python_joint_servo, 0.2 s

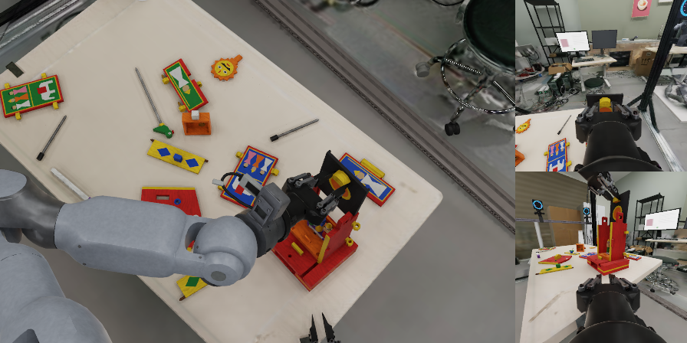R joints -59 64 -23 85 17 13 -12, 378 114 43, 55 81 -21, 83 -56 -1, 20. L joints 48 -26 7 -128 -78 16 -54, 529 242 286, 89 -2 -45, -1 -100 2, 30. Camera 106 -6 1335, 28 31 -91, 74 -67 0
right.servo_j([-1.036, 1.116, -0.405, 1.478, 0.292, 0.223, -0.202])
right.gripper.move(0.020)
left.servo_j([0.830, -0.449, 0.126, -2.230, -1.355, 0.275, -0.938])
left.gripper.move(0.030)

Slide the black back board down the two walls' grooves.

right.gripper.move(0.019)
left.servo_j([0.861, -0.482, 0.166, -2.167, -1.295, 0.256, -0.900])
left.gripper.move(0.017)
